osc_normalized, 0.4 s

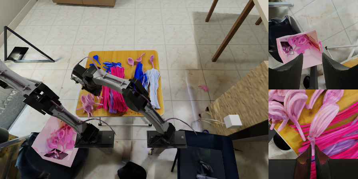R 243 210 102, 13 26 -96, 90 -44 1, 5. L 220 610 273, 25 44 -86, 87 -50 0, 35. Camera -187 -39 914, 50 2 -87, 0 -100 -2

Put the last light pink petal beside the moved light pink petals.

[-0.001, 0.005, 0.001, 0.000, 0.000, 0.000, 0.97, 0.000, 0.000, 0.000, 0.000, 0.000, 0.000, 0.17]
